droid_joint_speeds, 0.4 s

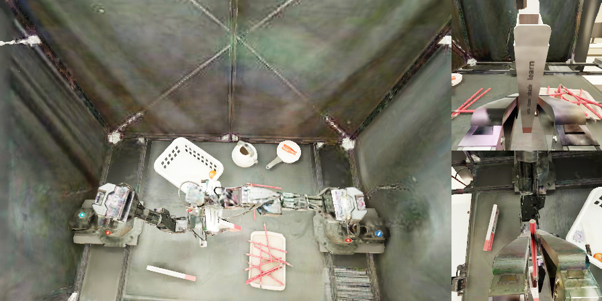R joints 1 15 -34 0 61 2, -22 114 376, -3 72 -69, 100 1 -3, 3. L joints -8 17 53 -11 -69 4, -20 4 141, 5 -100 -4, -100 -5 -1, 16. Camera -224 2 1234, 44 1 -90, 3 -100 0

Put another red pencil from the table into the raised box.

[0.00, 0.00, 0.00, 0.00, 0.00, -0.02, 1.00, 0.00, 0.00, 0.00, 0.00, 0.00, 0.00, 1.00]
